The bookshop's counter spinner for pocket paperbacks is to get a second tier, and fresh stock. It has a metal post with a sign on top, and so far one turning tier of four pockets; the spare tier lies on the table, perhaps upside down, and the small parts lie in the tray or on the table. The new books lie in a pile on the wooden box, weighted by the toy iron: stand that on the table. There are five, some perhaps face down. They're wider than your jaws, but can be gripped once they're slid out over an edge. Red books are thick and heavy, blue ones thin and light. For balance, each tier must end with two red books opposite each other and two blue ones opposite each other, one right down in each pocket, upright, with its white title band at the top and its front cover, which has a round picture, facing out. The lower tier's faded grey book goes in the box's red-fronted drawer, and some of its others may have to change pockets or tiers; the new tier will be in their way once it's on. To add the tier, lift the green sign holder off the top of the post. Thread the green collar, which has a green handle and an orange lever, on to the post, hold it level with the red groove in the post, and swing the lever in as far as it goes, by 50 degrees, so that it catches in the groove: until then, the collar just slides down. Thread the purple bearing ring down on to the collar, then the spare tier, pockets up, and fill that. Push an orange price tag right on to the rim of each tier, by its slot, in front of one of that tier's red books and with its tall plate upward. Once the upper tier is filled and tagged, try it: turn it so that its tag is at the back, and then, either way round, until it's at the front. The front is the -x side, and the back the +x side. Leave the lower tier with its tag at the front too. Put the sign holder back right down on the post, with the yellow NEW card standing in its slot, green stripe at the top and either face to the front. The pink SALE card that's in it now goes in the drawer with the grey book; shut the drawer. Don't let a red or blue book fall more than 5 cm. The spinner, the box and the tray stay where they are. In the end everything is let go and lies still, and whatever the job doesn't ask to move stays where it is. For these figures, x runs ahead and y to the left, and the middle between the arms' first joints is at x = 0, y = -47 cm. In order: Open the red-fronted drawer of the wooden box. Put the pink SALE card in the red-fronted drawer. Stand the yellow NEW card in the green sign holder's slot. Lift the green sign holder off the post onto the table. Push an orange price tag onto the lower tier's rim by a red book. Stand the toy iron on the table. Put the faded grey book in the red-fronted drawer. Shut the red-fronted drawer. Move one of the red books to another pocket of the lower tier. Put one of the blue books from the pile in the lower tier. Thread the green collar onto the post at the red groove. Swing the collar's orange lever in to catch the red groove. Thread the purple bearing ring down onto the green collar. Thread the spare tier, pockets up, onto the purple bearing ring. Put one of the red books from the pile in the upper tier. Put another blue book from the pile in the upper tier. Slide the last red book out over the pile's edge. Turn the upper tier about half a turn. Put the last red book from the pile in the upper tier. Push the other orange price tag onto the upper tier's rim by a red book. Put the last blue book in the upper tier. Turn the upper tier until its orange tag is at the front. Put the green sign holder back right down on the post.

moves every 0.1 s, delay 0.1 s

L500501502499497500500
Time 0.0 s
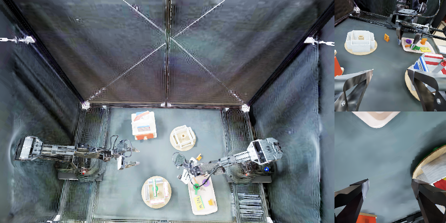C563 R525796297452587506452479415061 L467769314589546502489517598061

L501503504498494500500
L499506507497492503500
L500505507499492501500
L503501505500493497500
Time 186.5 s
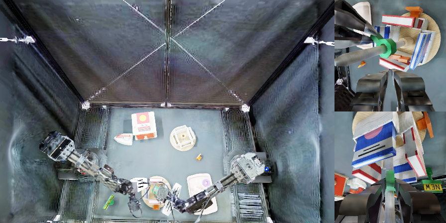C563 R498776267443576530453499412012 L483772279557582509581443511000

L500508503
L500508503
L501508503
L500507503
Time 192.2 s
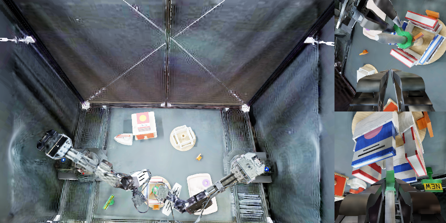C563 R498776267442576530452499412012 L485762285557582511574444538006

R501508500 L519498531491487497535
R501507500 L520501533492486497515
R501507500 L521504534491485498500
R501507500 L520504531492486498500
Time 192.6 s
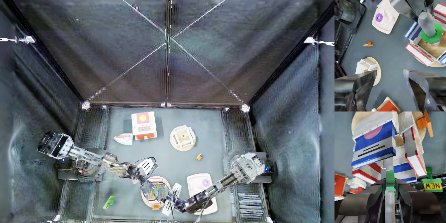C563 R497776267442575530453498412012 L492761296557581512564446555045

R501507501 L521504532491486497500
R501507500 L522506533491485497500
R501507500 L520506531492487498500
R501507501 L521506531491486498500
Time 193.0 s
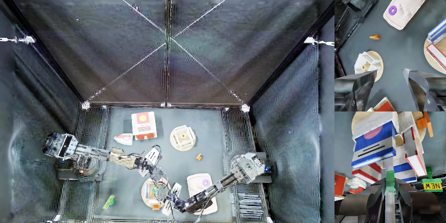C563 R497776267442575530453498412012 L499763307557581514553451569045

R501507500 L522508532491485497500
R501507500 L520507530492486497500
R501507500 L520508531492487497500
R501507500 L522509532491486497500
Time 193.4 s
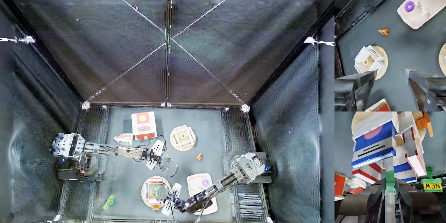C563 R497776267442575530453498412012 L506766317557581515539457581045

R501507500 L520508530491487497500
R501507500 L520508531491486497500
R501507500 L522510531491485497500
R501507500 L520510529492486497500
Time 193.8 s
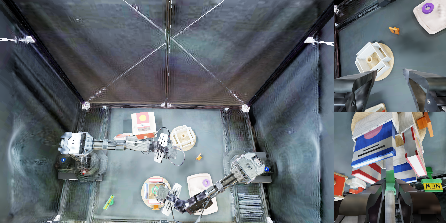C563 R497776267442575530453498412012 L513770327556581516525465590045

R501507500 L520510531492486497500
R501507501 L521511532491486497500
R501507500 L519510530492487497500
R501507500 L519510530492486496500
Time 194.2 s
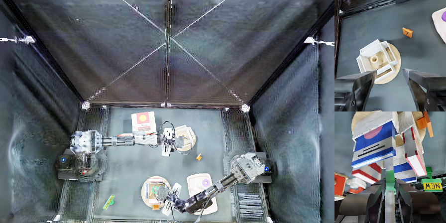C563 R497776267442575530453498412012 L521775337555582517508474596045

R501507500 L520512530492485496500
R501507500 L518511527492487496500
R501507500 L518515528492487497500
R502507500 L518514528492486496500
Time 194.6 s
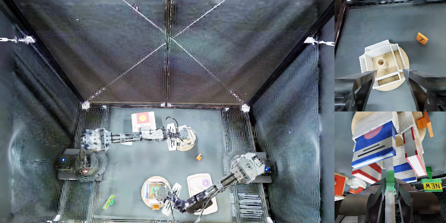C563 R497776267442575530453498412012 L527781345554582518492484598045

R501507501 L516515525493487497500
R501507500 L510506518496492497500
R501507500 L507506513497493497500
R501507500 L506506510497493497500
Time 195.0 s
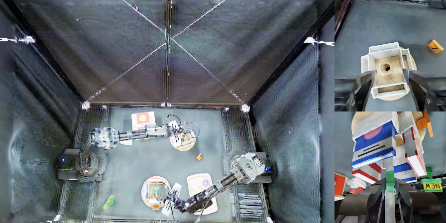C563 R497776267442575530453498412012 L532788352553582519479491597045

R501507500 L505507509497494497500
R501507500 L504505509497495498500
R501507500 L503503509498495498500
R502507500 L502502509498495498500
